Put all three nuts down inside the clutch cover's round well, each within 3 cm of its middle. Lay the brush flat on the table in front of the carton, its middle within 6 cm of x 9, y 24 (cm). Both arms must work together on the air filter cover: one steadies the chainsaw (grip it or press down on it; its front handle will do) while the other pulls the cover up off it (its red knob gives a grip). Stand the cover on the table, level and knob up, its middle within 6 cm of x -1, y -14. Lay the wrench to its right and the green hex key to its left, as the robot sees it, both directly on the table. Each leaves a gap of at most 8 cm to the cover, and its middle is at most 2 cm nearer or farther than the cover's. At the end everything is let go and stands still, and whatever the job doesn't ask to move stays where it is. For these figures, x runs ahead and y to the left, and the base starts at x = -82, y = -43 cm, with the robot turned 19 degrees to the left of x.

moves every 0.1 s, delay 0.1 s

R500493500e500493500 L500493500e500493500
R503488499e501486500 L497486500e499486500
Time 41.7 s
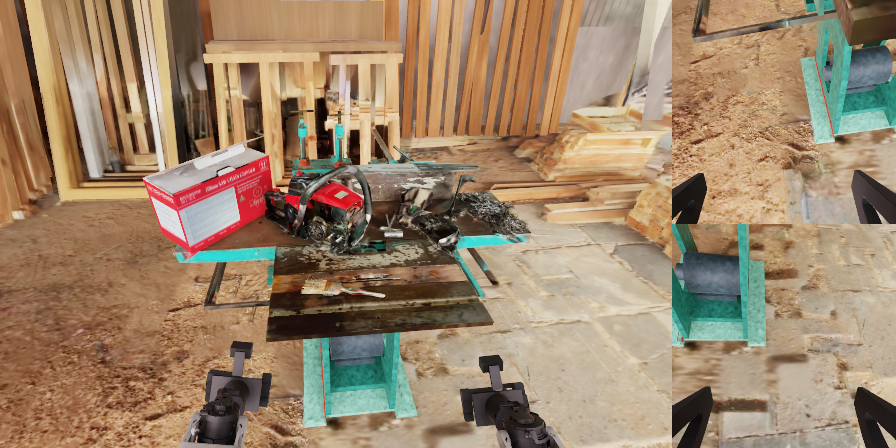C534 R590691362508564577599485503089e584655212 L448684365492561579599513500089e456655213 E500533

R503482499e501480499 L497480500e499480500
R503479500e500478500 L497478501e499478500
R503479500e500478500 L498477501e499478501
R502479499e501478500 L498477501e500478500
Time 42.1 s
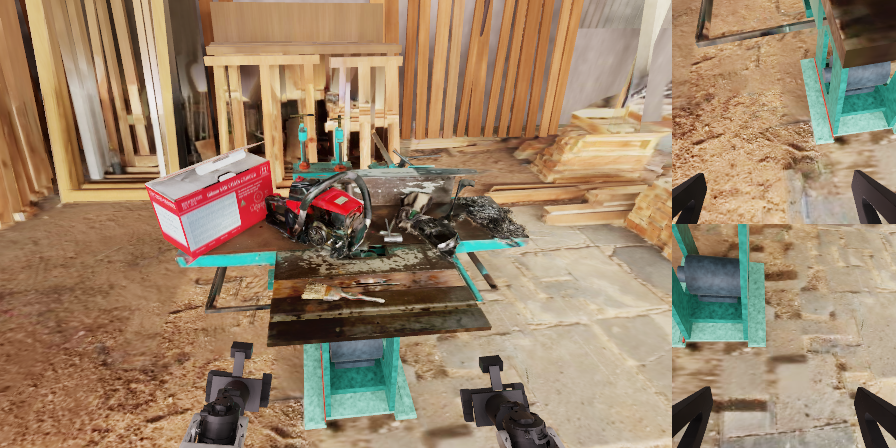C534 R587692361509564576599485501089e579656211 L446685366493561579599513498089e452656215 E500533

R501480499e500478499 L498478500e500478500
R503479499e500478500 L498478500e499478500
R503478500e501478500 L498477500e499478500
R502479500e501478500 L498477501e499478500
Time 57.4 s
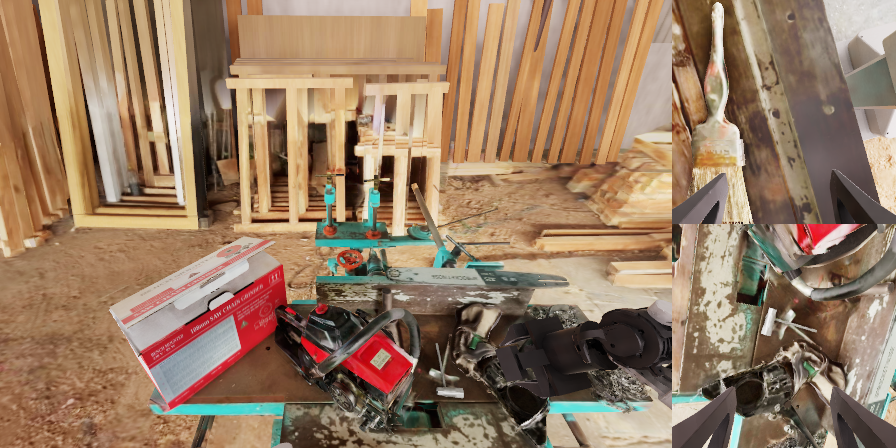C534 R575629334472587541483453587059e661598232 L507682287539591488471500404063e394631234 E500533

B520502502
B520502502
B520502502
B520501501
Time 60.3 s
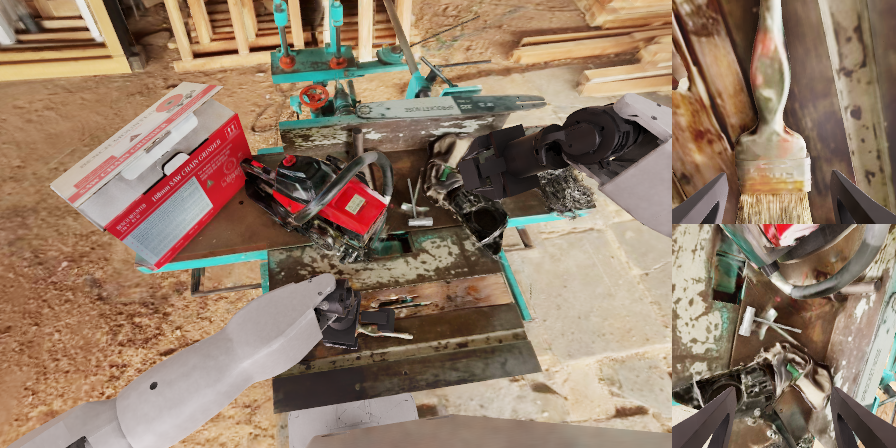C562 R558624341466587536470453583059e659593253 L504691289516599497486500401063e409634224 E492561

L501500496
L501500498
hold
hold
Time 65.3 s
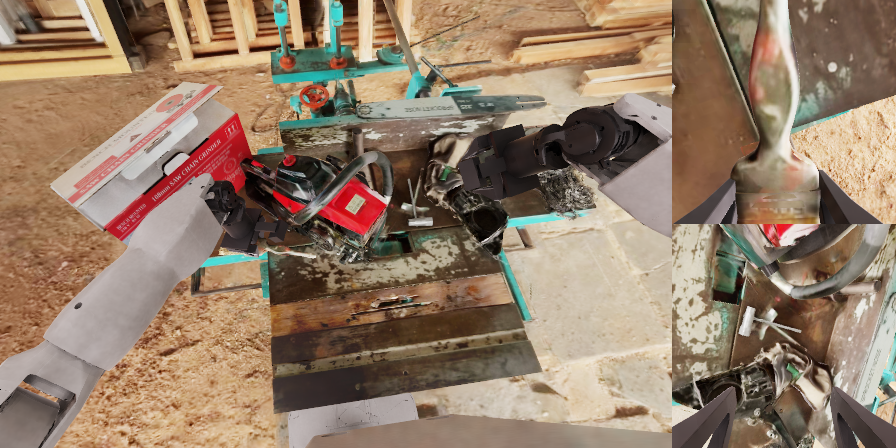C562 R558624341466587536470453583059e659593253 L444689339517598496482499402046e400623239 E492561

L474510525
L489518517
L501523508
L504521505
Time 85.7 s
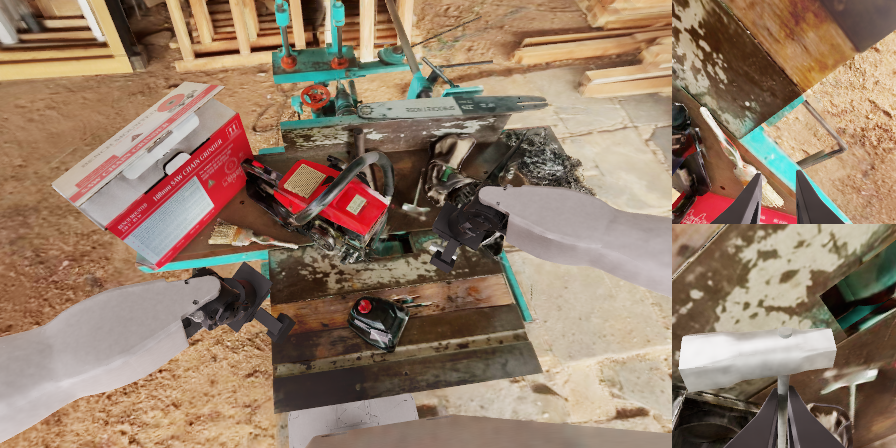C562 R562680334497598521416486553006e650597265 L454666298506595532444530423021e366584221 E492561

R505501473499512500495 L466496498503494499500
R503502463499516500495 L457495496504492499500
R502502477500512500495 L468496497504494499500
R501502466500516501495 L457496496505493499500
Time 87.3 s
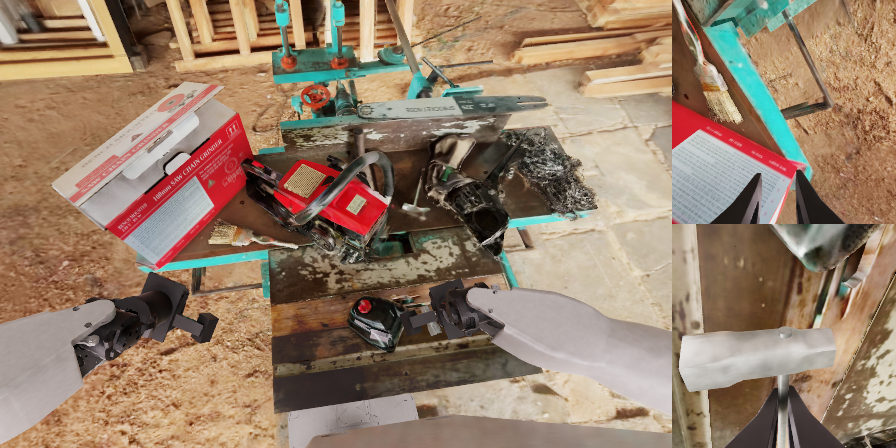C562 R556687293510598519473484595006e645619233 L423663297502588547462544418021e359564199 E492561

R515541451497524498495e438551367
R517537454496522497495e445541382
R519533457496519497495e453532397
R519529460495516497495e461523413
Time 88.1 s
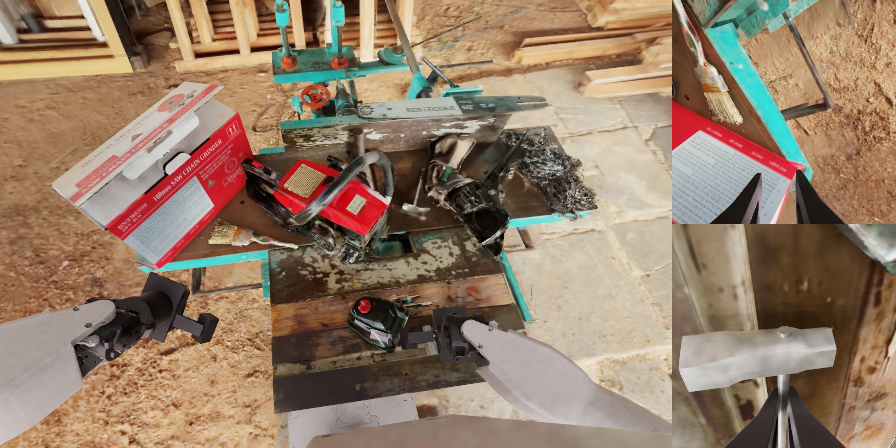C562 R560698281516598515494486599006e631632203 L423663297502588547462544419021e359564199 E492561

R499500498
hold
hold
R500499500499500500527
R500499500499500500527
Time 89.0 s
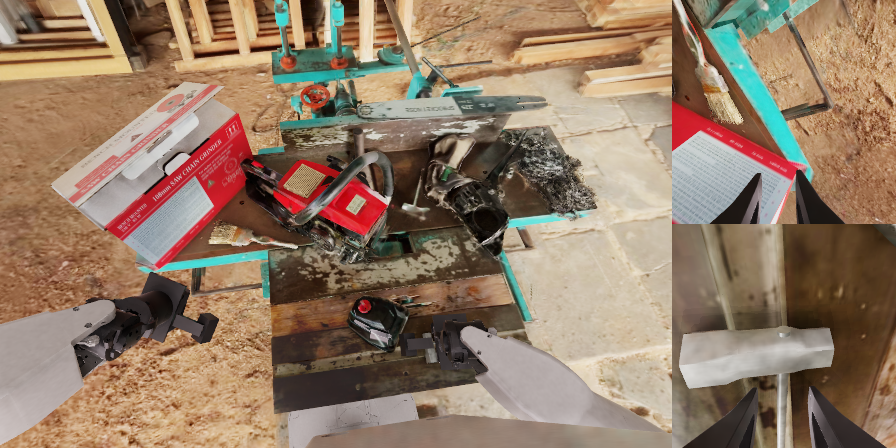C562 R559698281515598514494487599032e630632200 L423663297502588547462544419021e359564199 E492561

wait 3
R498487498
R497476496
R501467506501502501500e492503490
R506465516502503502500e486506488
R513470532502508505500
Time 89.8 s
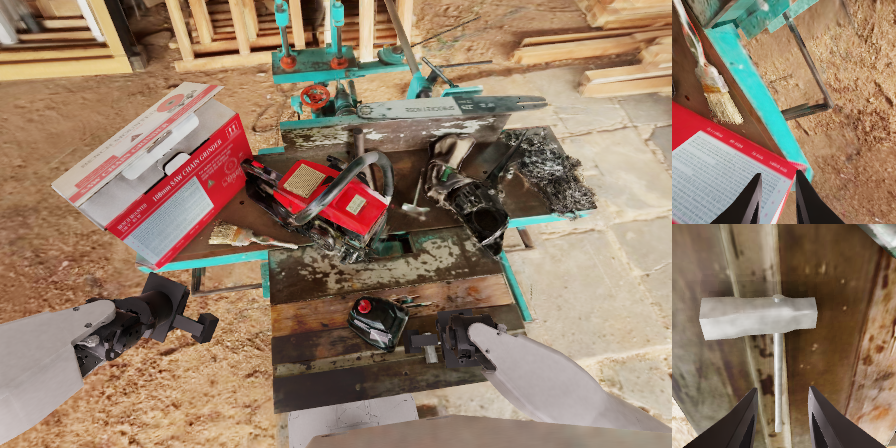C562 R562686286516597516497484599032e629632201 L423663297502588547462544419021e359564199 E492561

R517477536498510508500
R529479552500512507500e486511516
R532478560502512506500e483513523
R525484555500511508500
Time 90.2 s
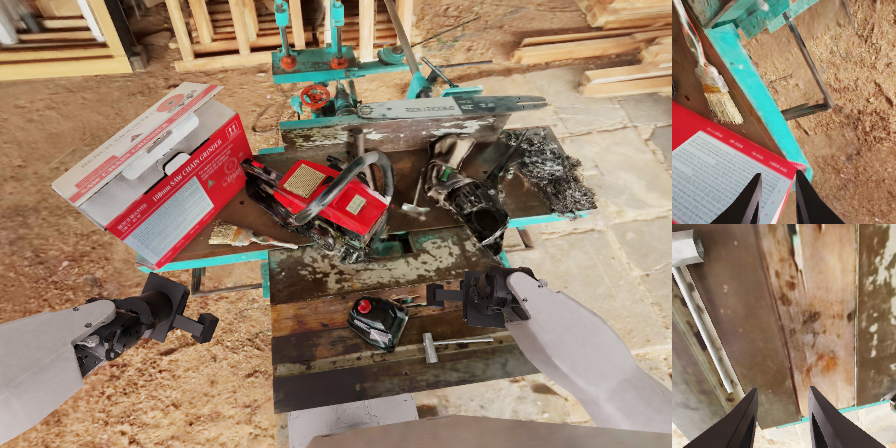C562 R573677303508599513514486598032e625635205 L423663297502588547462544419021e359564199 E492561

R524489552498510508500
R530491558500512507500
R532492561501513507500
R529496560500513508500e495501544
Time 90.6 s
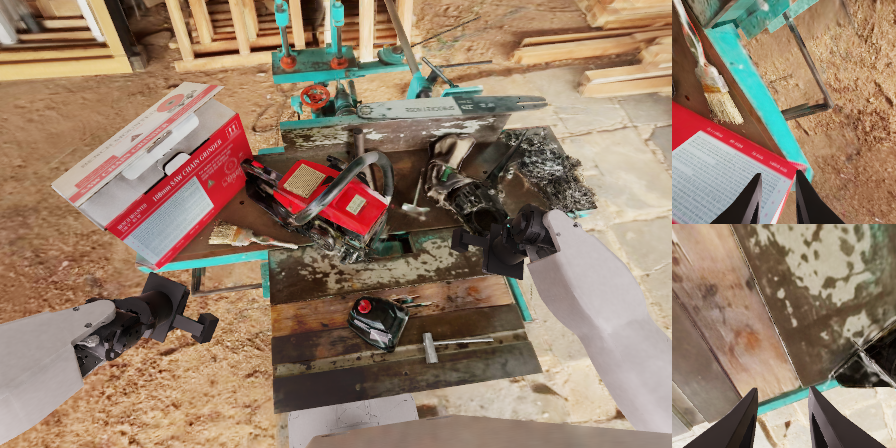C562 R584674324499599510530491595032e621638219 L423663297502588547462544419021e359564199 E492561

R528499559500513507500e497497546
R531499560500512506500
R534499561500512507500
R532499561500512507500
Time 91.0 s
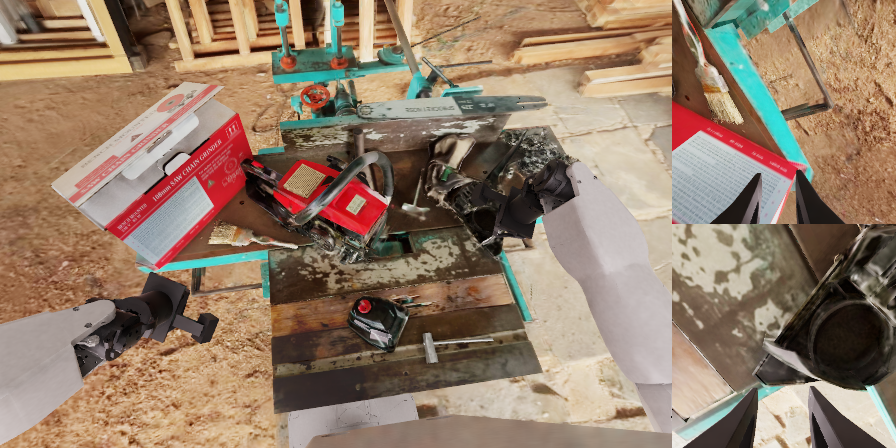C562 R597676347491599510547496588032e618638236 L423663297502588547462544419021e359564199 E492561

R527501559500512507500e494489549
R521503550500510507500e497487543
R521504542500509505500
R520509533500505502500
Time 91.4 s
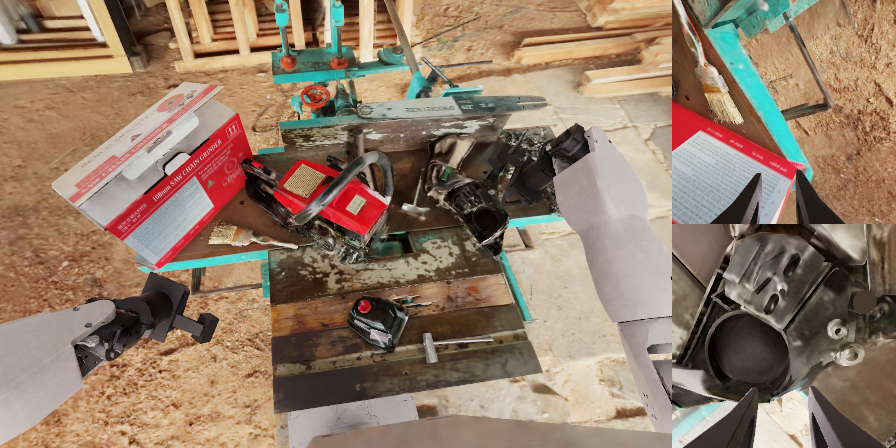C562 R606678367484598512559500581032e615635252 L423663297502588547462544419021e359564199 E492561

R514514527
R505515517
R499512510
R498506504e501497503
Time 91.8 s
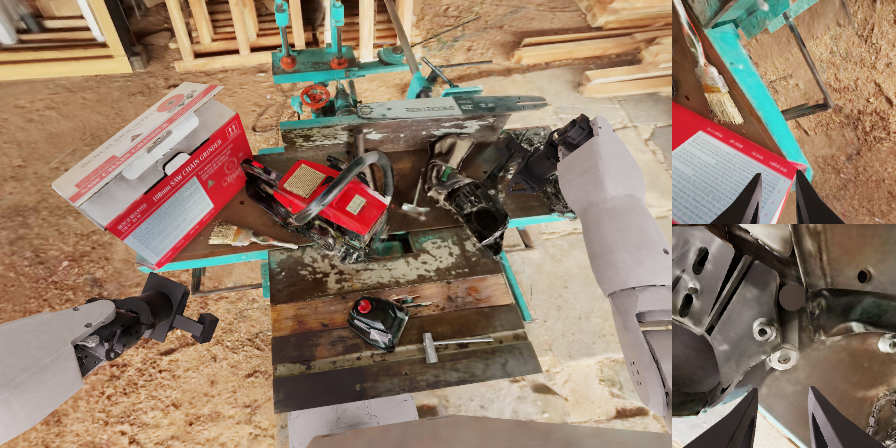C562 R611683375483598512560501580032e613633260 L423663297502588547462544419021e359564199 E492561

R498501502e504497501
hold
R504496501
R504497501
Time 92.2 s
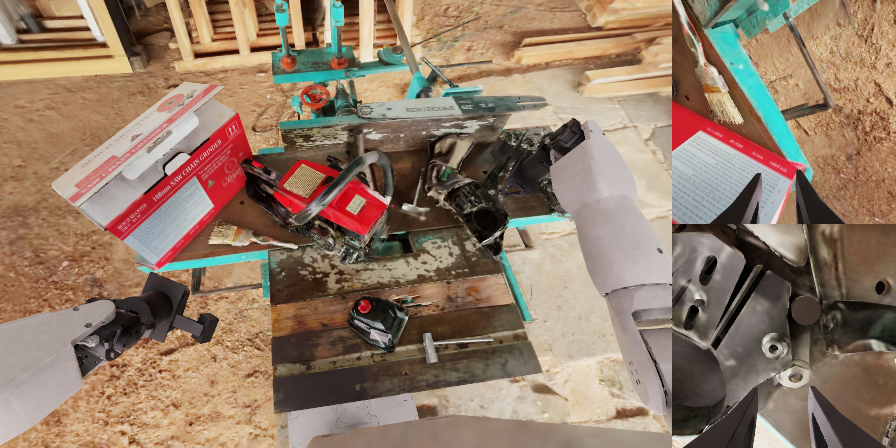C562 R609685374482598511559502580032e613633260 L423663297502588547462544419021e359564199 E492561

R503498501
R501498501
R500498501
hold
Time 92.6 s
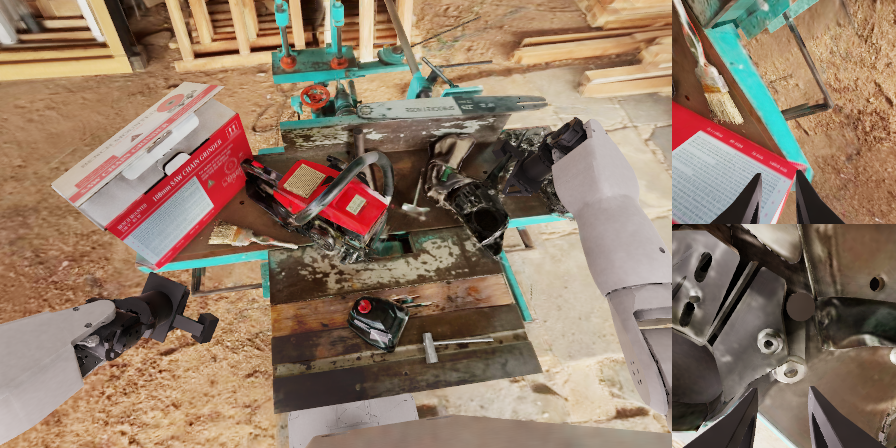C562 R610684375482598511560501580032e613633260 L423663297502588547462544419021e359564199 E492561

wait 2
R500501502
R499502505501501500500
R498502505
R497504504
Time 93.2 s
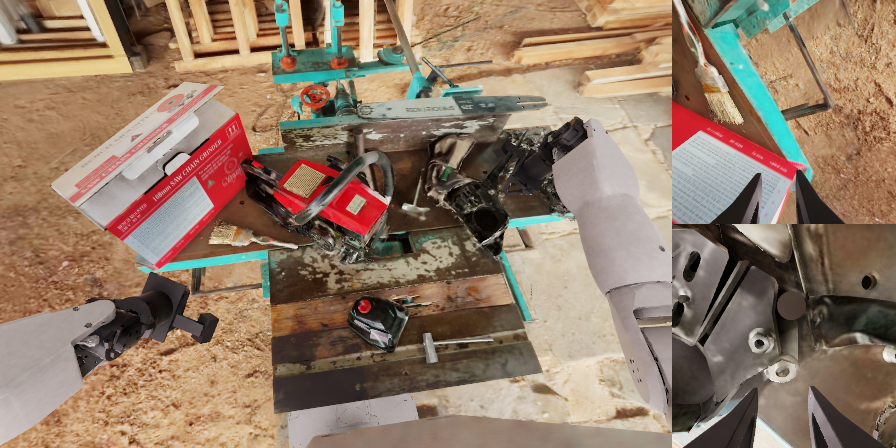C562 R611685376483598513561500580032e613633261 L423663297502588547462544419021e359564199 E492561

R496507503
R496506502
R496506501
R497507500
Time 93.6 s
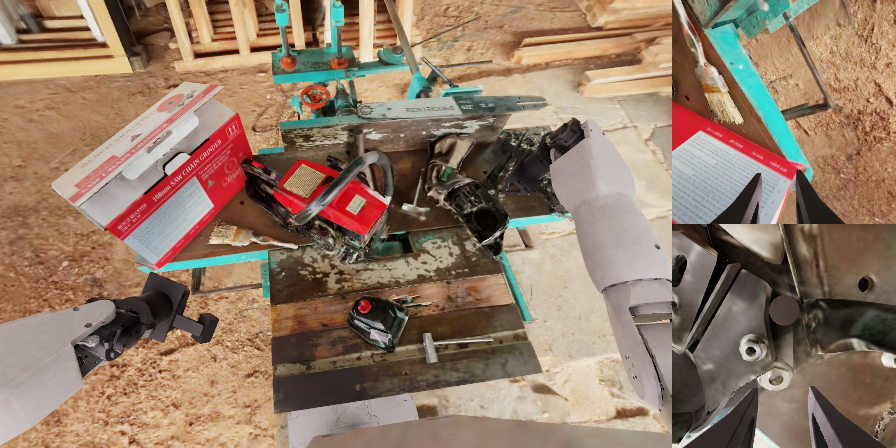C562 R611687377483598513561500579032e611633262 L423663297502588547462544419021e359564199 E492561

R497507500
R496507499
R497507499
R497506500
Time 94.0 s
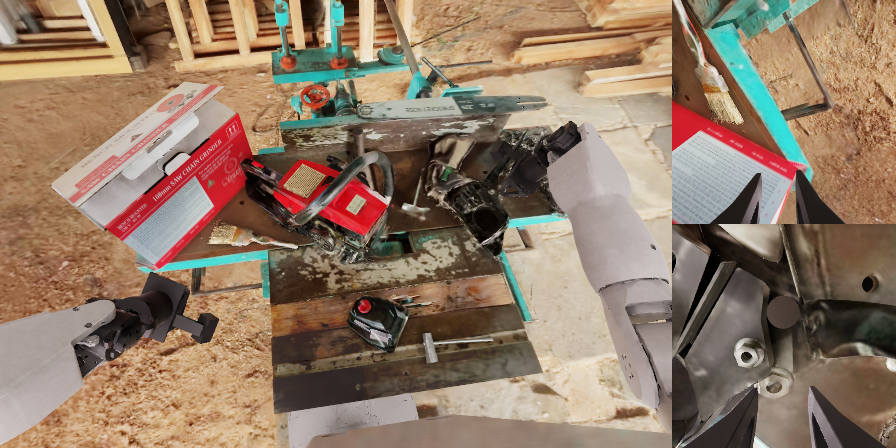C562 R611689377484598513561500579032e611633262 L423663297502588547462544419021e359564199 E492561

R496506500
R496505500
R496505500
R497505499
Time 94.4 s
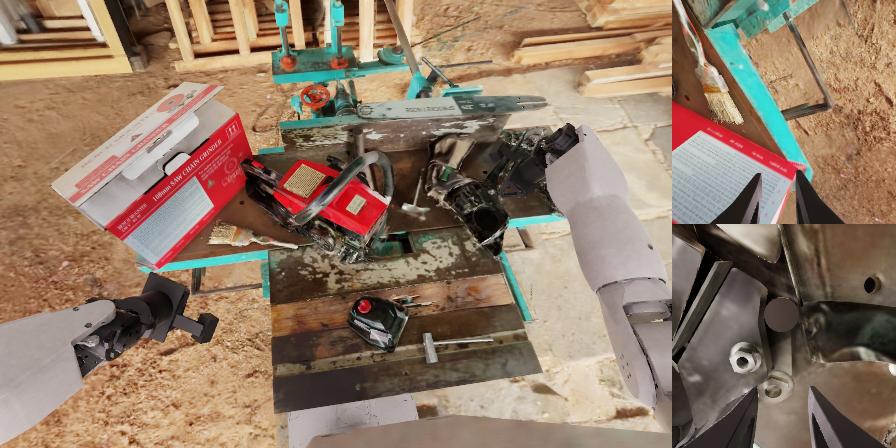C562 R611690378484598513561500579032e610633263 L423663297502588547462544419021e359564199 E492561

R497504499
R496502499
R496502499
R497502499
R497502499
R497502499
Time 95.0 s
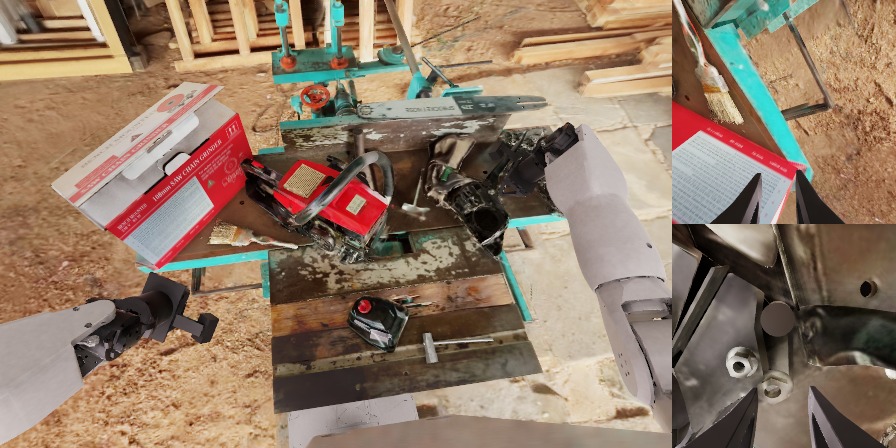C562 R611690378483598514561500579032e610633263 L423663297502588547462544419021e359564199 E492561

R498501499
R498501499
hold
hold
R500500500
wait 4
R498500501
R497499502
R495499503
R495499504
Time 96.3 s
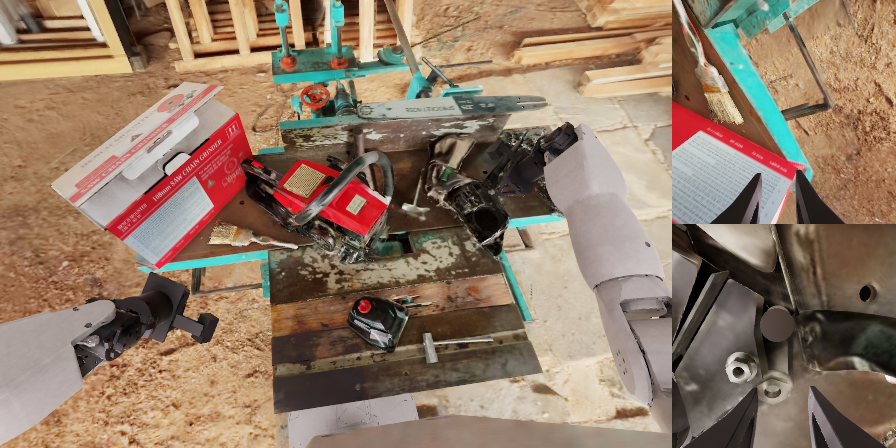C562 R610690379482598514561500579032e609633264 L423663297502588547462544419021e359564199 E492561

R497499503
hold
hold
hold
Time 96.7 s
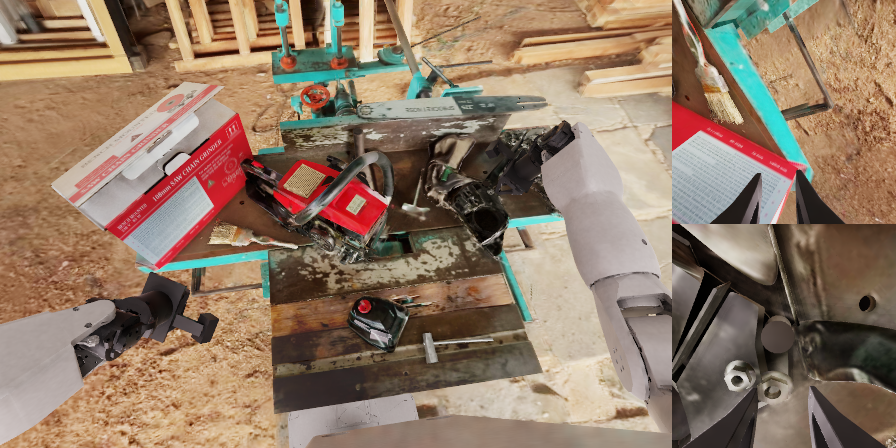C562 R609690380482597513561500579032e608633265 L423663297502588547462544419021e359564199 E492561

R500499500500500499468
R500499500500500499468
R501499500501500499483
R502499500501500500489
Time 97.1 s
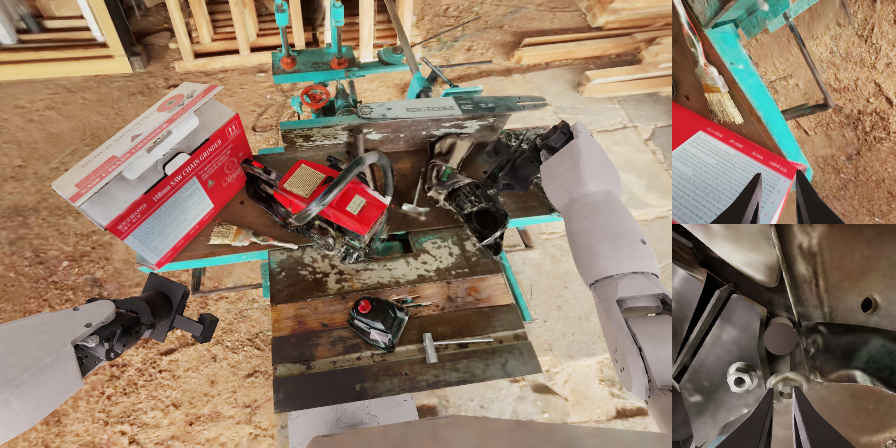C562 R608690380483598514561500579012e608633264 L423663297502588547462544419021e359564199 E492561

R501500499500500500489
R501499499500500500489
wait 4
R502489499
R504479497
R506471496
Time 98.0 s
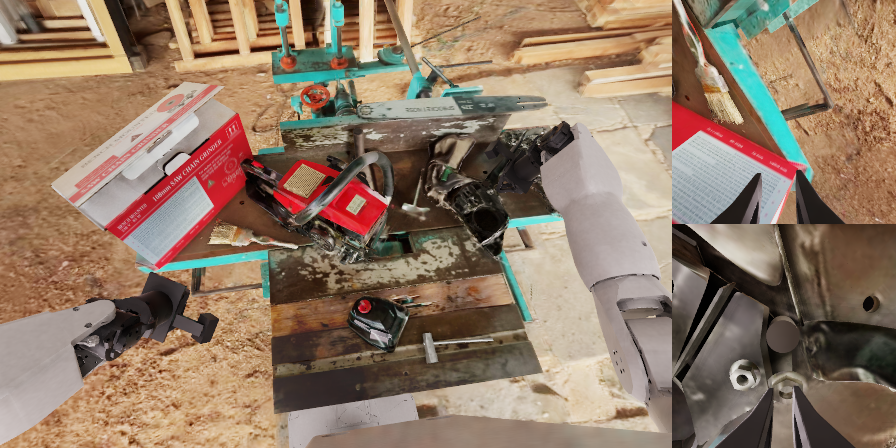C562 R608690378482598513561501580012e609633264 L423663297502588547462544419021e359564199 E492561

R509465498
R503472489501501499490
R496479479
R488491468500502499490
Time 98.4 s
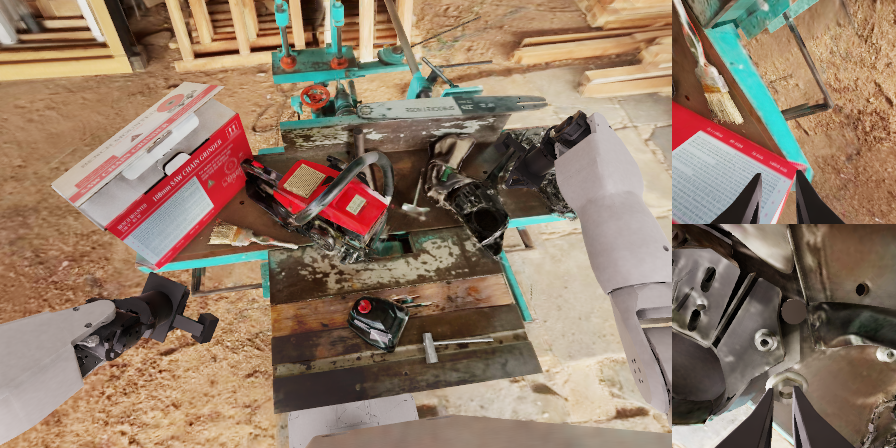C562 R609678374483597514562500579012e614633257 L423663297502588547462544419021e359564199 E492561

R486499462
R484504465500501500490e509507466
R486506470e506506470
R491509484
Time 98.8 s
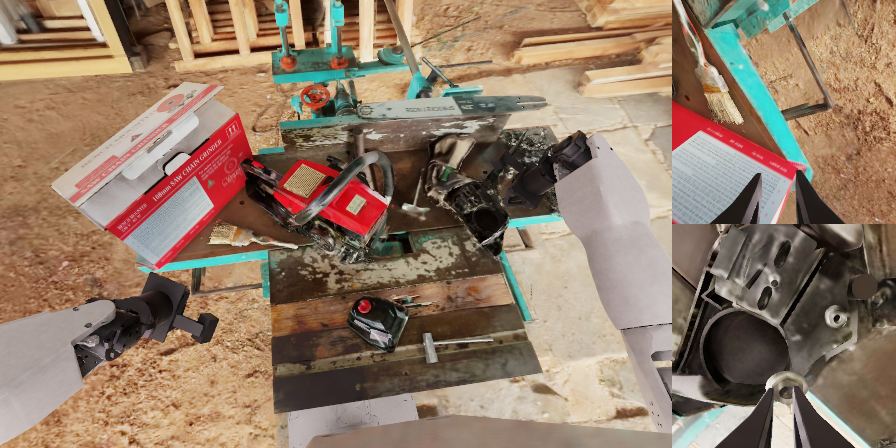C562 R603681358483598512563501577012e616637246 L423663297502588547462544419021e359564199 E492561

R494514495
R494514505
R493516505
R494516506
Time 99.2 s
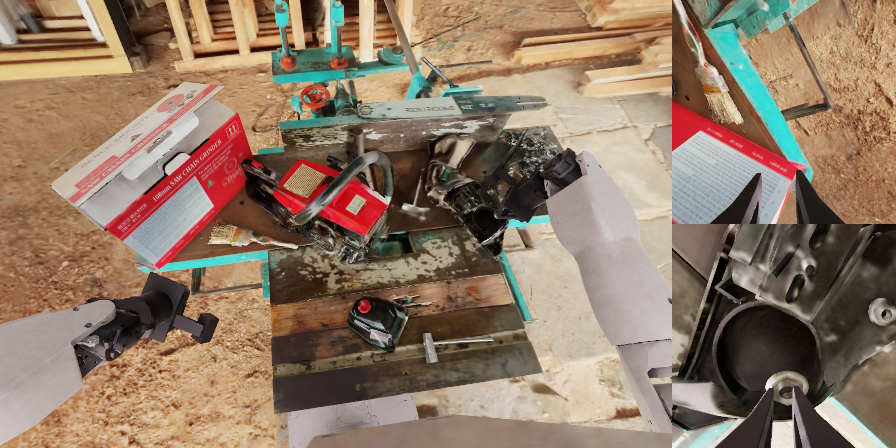C562 R602689357484598513564500577012e614639242 L423663297502588547462544419021e359564199 E492561

R494515507e480506505
R494511507e480506505
R491509507
R494505506
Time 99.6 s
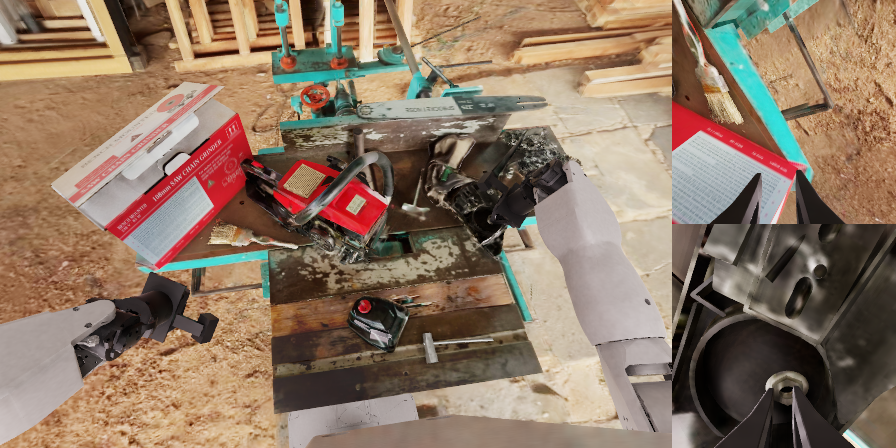C562 R600695357484598512563500577012e609641242 L423663297502588547462544419021e359564199 E492561

R497502506
R499500505
R499498505e494501503
R499496504e494501503
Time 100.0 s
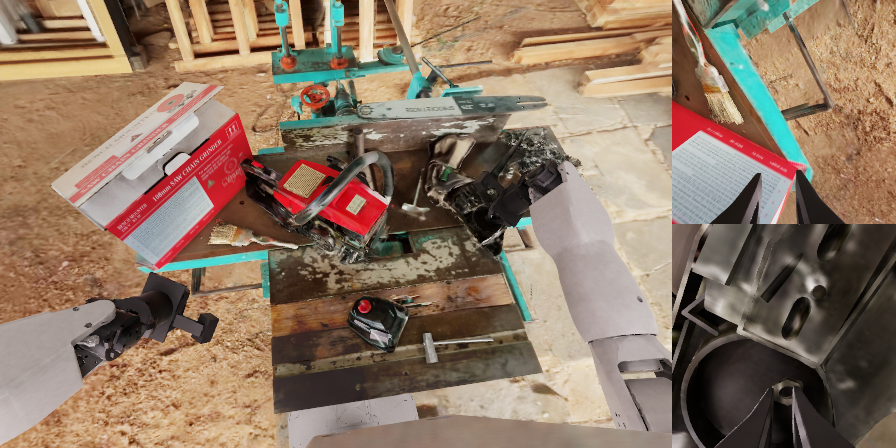C562 R600696359484598513563500577012e607642244 L423663297502588547462544419021e359564199 E492561

R497496503
R498496503
R498496503
R499496503
R499497502
R499498501
hold
R499499500500501500514
R500499500500501500509
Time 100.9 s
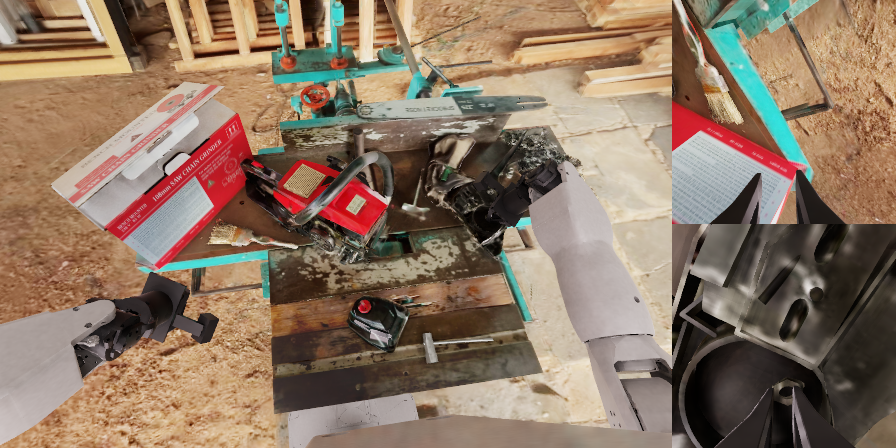C562 R600696359484598514563500577013e606642244 L423663297502588547462544419021e359564199 E492561

R500499500500500500506
hold
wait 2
R503488499
R504477497
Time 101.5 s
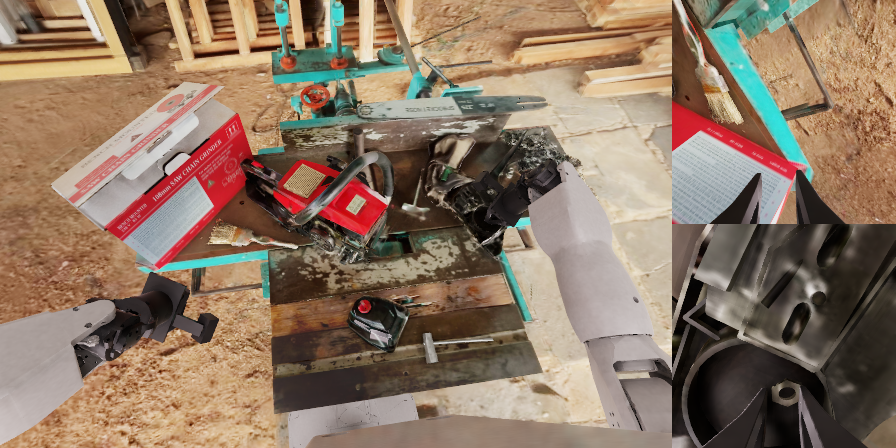C562 R599696359483598513564501577020e607642244 L423663297502588547462544419021e359564199 E492561

R507467497
R510463497
R511472508
R510483517
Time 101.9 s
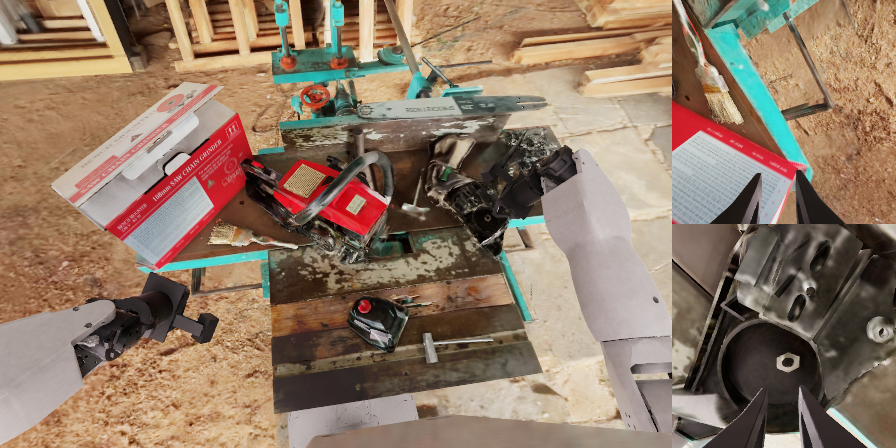C562 R601683359483598514563500578020e610640245 L423663297502588547462544419021e359564199 E492561

R508495526500499499500
R503498533
R503499535
R503499534500499501500
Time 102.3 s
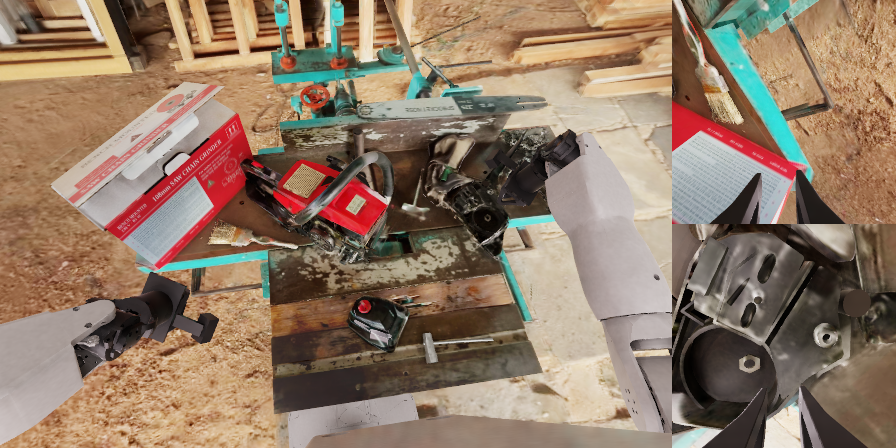C562 R604683369484598513563500578020e610637254 L423663297502588547462544419021e359564199 E492561

R501499526
R500498520
R499497510
R498499504
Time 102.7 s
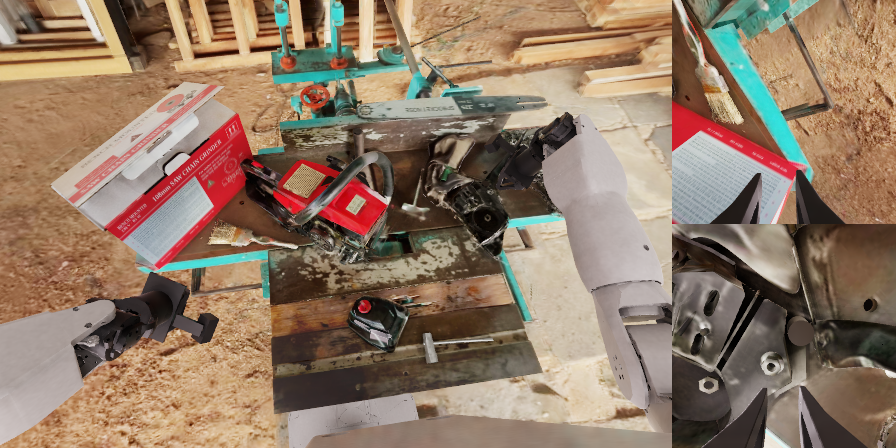C562 R605682378483598513562500578020e608634262 L423663297502588547462544419021e359564199 E492561

R498502499
R498501499
hold
hold
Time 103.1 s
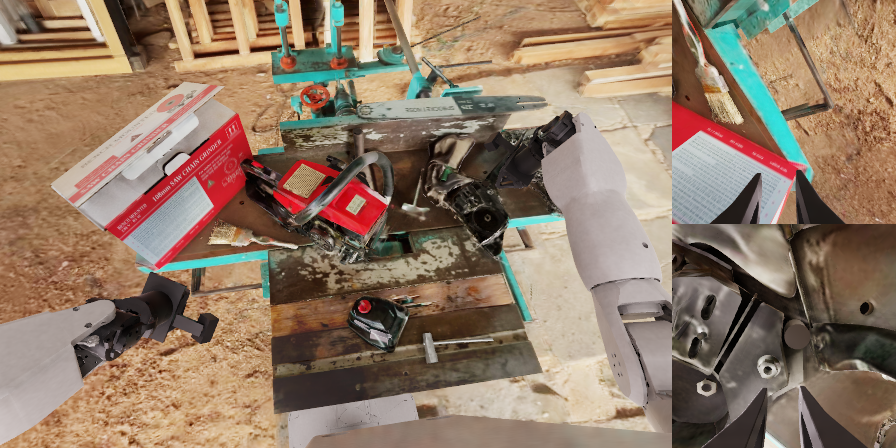C562 R605682378483598513562500578020e608634263 L423663297502588547462544419021e359564199 E492561

R496502499500499500512
R494503499500498500512
R494503498500499500508
R494503499
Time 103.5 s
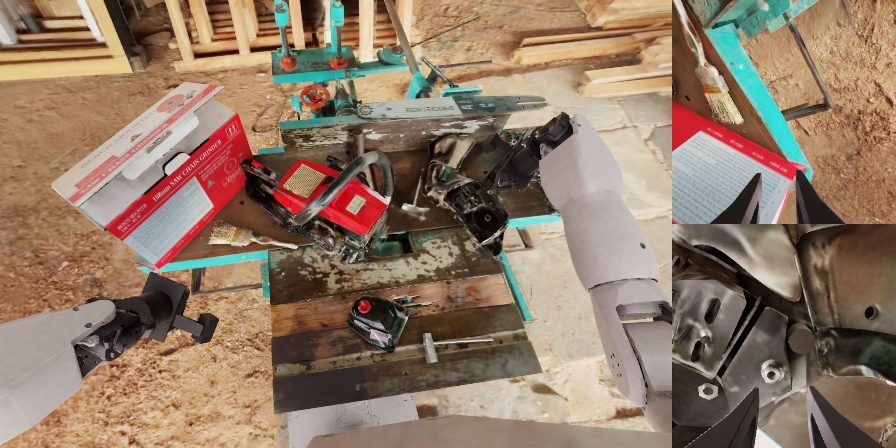C562 R603684378483598513561500579031e607634263 L423663297502588547462544419021e359564199 E492561

R494504499500499500500
R495503499
R497503499
R499505500
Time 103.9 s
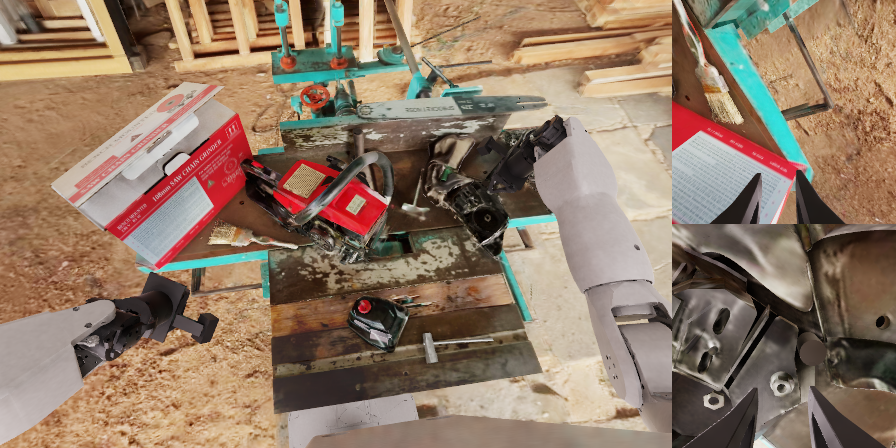C562 R601685377483598513560500580032e606635262 L423663297502588547462544419021e359564199 E492561

R500505500
R499506499
R500506500
R500506500
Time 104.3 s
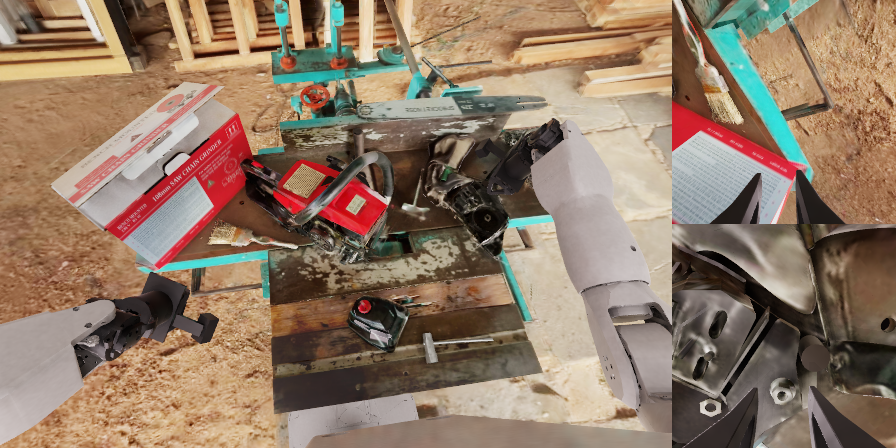C562 R601688377483598513560500580032e605635262 L423663297502588547462544419021e359564199 E492561

R500505500
R500504500
R500504500
R500504500
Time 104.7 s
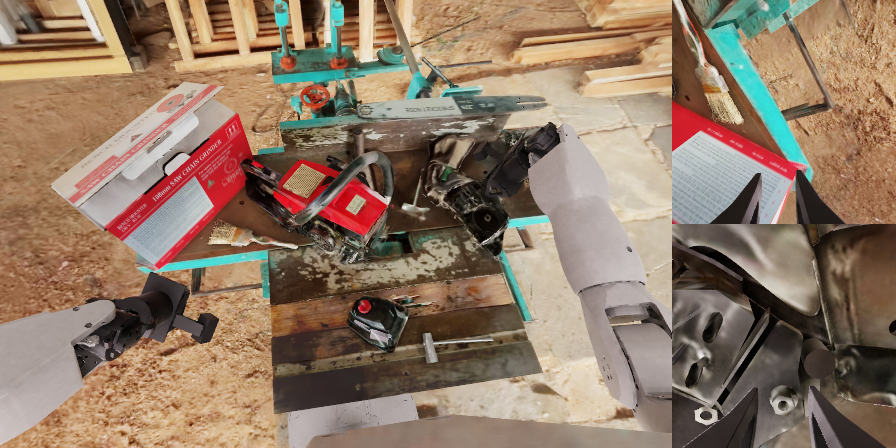C562 R601690377484598513560500580032e604636262 L423663297502588547462544419021e359564199 E492561

R499504500
R500505500
R499504500
R500500500
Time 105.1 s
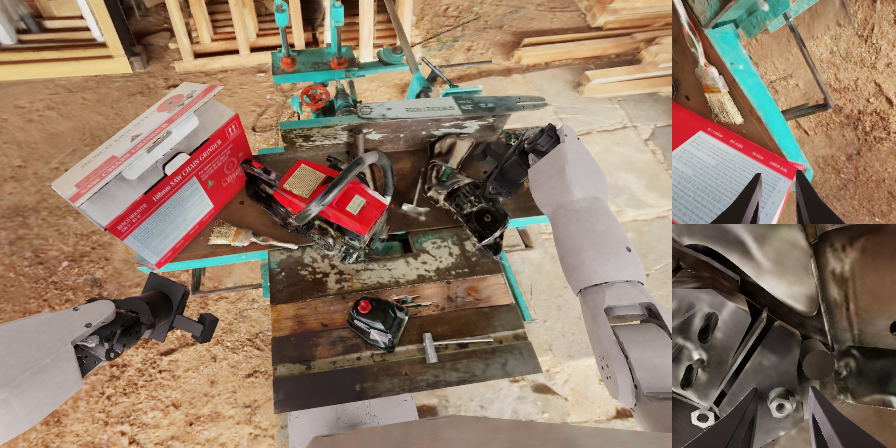C562 R601690378483598513560500580032e604636262 L423663297502588547462544419021e359564199 E492561

hold
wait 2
R500501500500500500468
R500501500500500500468
R500500500500500500482
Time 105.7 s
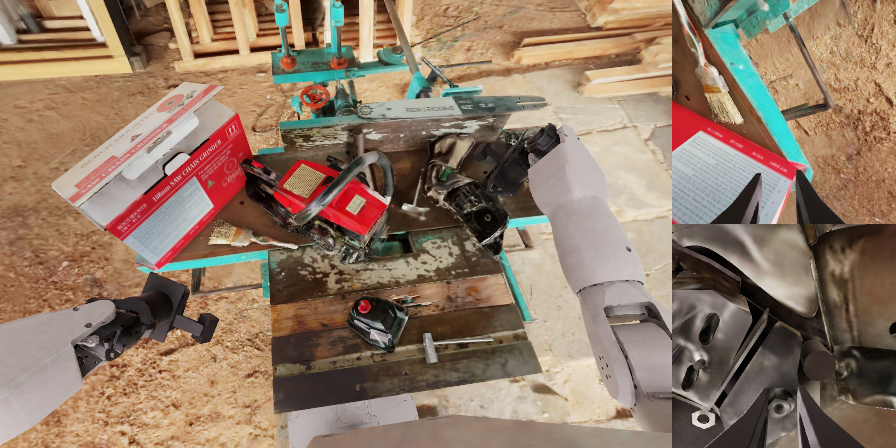C562 R601690378483598513560500580016e604636262 L423663297502588547462544419021e359564199 E492561

R500500499500500500486
R500501499500500500486
R500501499499500500486
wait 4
R500490499
R500480499
R500474494
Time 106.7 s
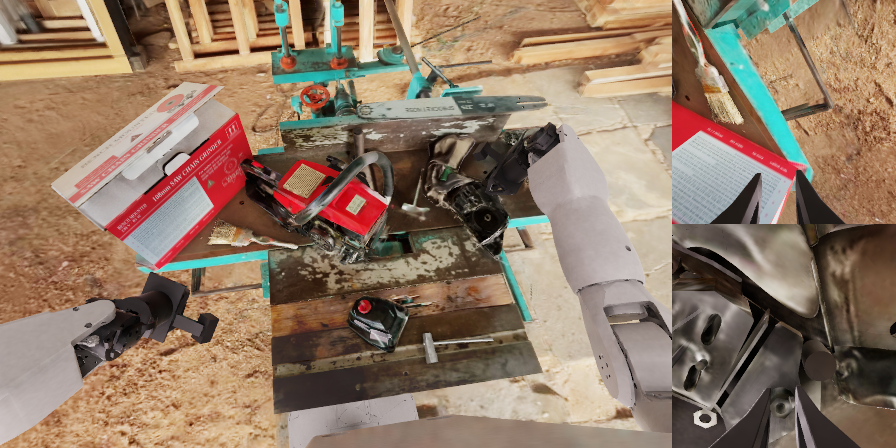C562 R599689376482598511560502580016e605636262 L423663297502588547462544419021e359564199 E492561

R502470491501501498490
R500479478500502496490
R498490468499502496490
R495497460497501496490
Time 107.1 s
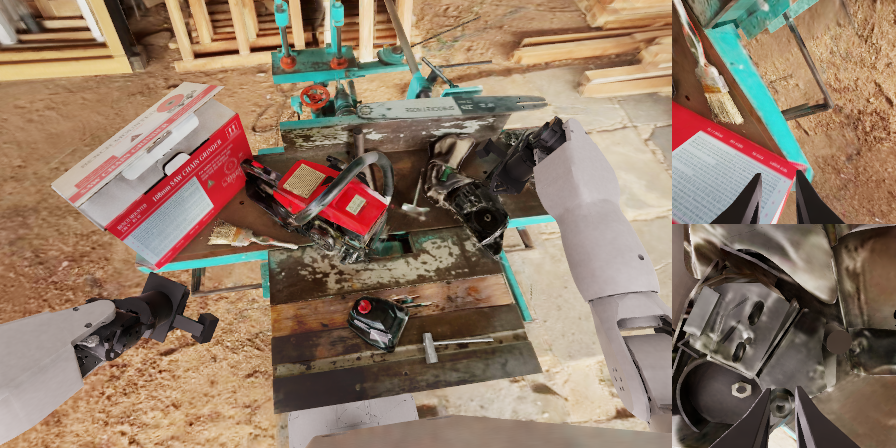C562 R599681369486598511562500579016e609637255 L423663297502588547462544419021e359564199 E492561

R494500458496501496490
R494503468498501497490
R498504477499501497490
R499510488
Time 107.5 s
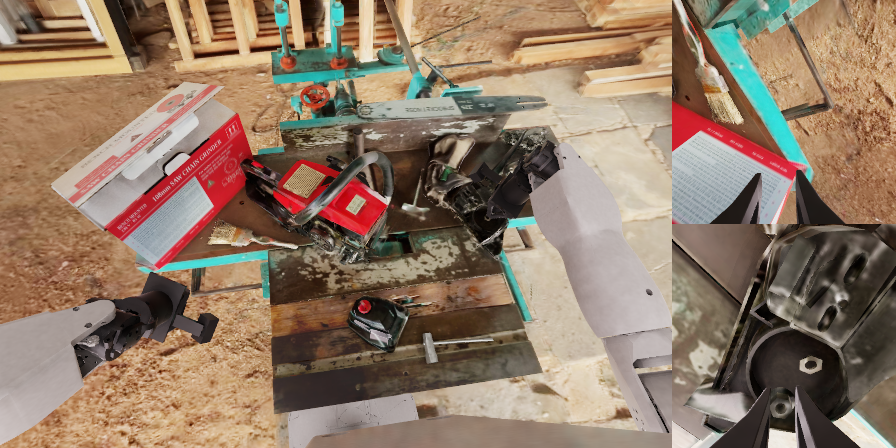C562 R595686354490599505563502578016e612639245 L423663297502588547462544419021e359564199 E492561

R500512498
R498514503
R496516504
R497512503
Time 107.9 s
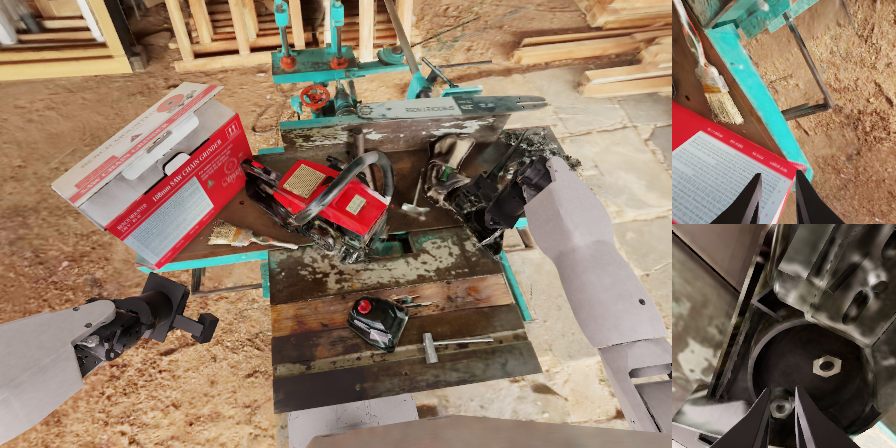C562 R595693353492600505563501577016e610641242 L423663297502588547462544419021e359564199 E492561

R498508504e483505501
R499504505e483505501
R496503504
R496501503
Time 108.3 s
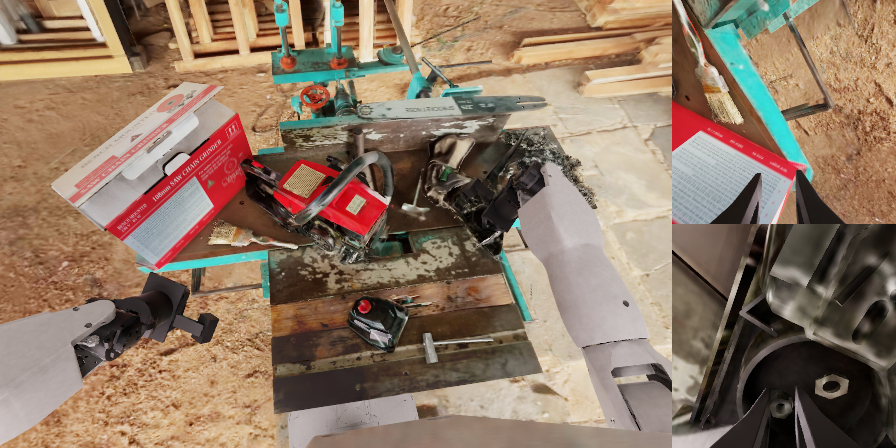C562 R595696354491599506564501577016e605643242 L423663297502588547462544419021e359564199 E492561

R499498503
R500498501
R500497501
R500497501
R500498501
R500498501
R500498501
R500498501
R500498501
hold
R500498501
hold
R500499500500500500514
R500499500500500500505
